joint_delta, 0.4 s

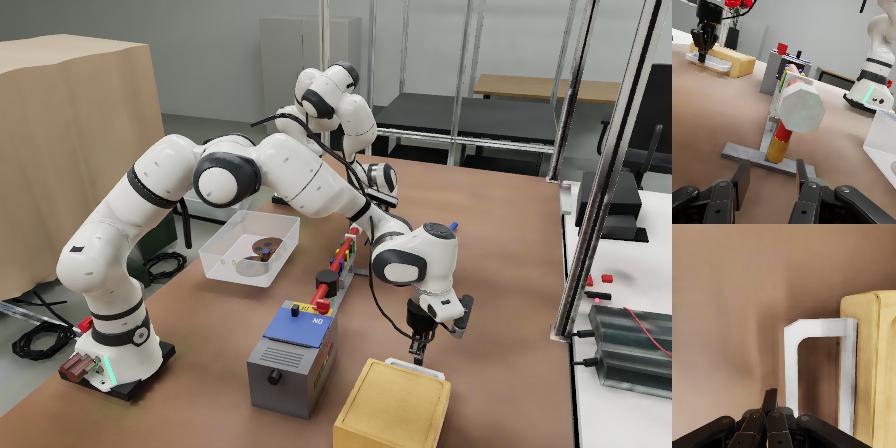R joints 25 44 -6 -89 6 132 20, 646 -285 49, 0 0 -100, -5 -100 0, 3. L joints -61 47 42 -145 -121 73 150, 339 198 67, 1 -98 -17, -95 -6 31, 44. Camera 767 -1175 890, -31 83 -47, 94 35 0

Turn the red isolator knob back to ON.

R509452495509494442510531 L479513515498487484492499
